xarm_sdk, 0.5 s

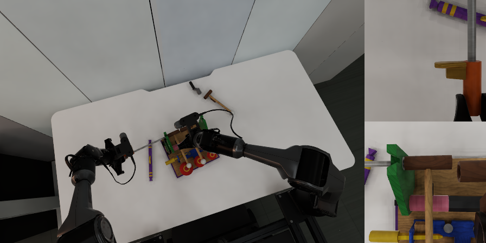R 355 24 139, 32 9 -95, 12 -99 -5, 8. L 381 308 100, 7 -26 -96, -99 -11 -5, 15. Camera 197 119 916, 29 -10 -95, -33 -94 0
right.set_servo_cartesian([354.5, 23.5, 139.4, -177.1, -18.9, 6.2])
right.set_gripper_position(72)
left.set_servo_cartesian([381.3, 308.2, 100.4, -177.2, -15.4, -84.2])
left.set_gripper_position(124)

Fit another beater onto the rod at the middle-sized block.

right.set_servo_cartesian([350.9, 18.5, 114.0, -179.4, -17.2, 6.4])
right.set_gripper_position(0)
left.set_servo_cartesian([381.3, 308.2, 100.4, -177.2, -15.3, -84.3])
left.set_gripper_position(0)
